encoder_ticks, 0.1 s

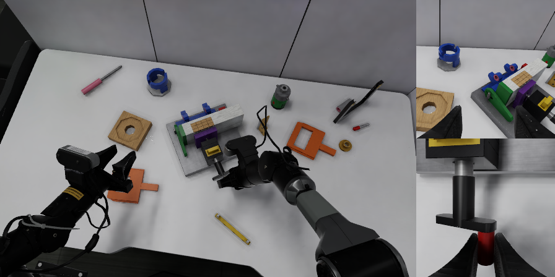R joints 28 113 -66 25 38 -23, 331 -75 63, 9 35 -93, 51 -82 -26, 13. L joints -32 64 -21 -39 -19 19, 301 179 215, 86 -28 -42, -21 -96 21, 44. Camera 101 -46 870, 38 6 -92, 16 -99 0
2370,3329,1295,2335,2475,1791,13,1686,2777,1806,1608,1833,2269,44

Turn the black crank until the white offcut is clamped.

2376,3349,1306,2352,2441,1781,0,1686,2777,1806,1608,1833,2269,43
